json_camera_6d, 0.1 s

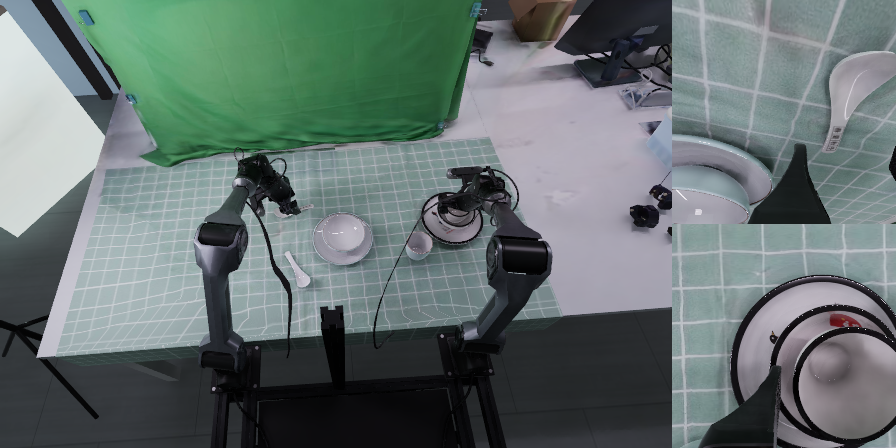R 359 -52 1104, 2 16 99, 100 -6 -1, 93. L -132 -65 1160, 37 37 85, -32 -81 49, 61. Camera 1022, -2 -50 -86
{"right": {"position": [0.359, -0.052, 1.104], "rotation": [-0.060, -0.984, 0.165, 0.998, -0.062, -0.007], "gripper": 0.093}, "left": {"position": [-0.132, -0.065, 1.160], "rotation": [-0.874, 0.450, 0.182, -0.315, -0.811, 0.492], "gripper": 0.061}}

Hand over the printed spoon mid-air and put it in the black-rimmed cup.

{"right": {"position": [0.343, -0.073, 1.064], "rotation": [0.044, -0.984, 0.173, 0.999, 0.046, 0.010], "gripper": 0.094}, "left": {"position": [-0.132, -0.064, 1.160], "rotation": [-0.875, 0.450, 0.181, -0.315, -0.811, 0.493], "gripper": 0.062}}
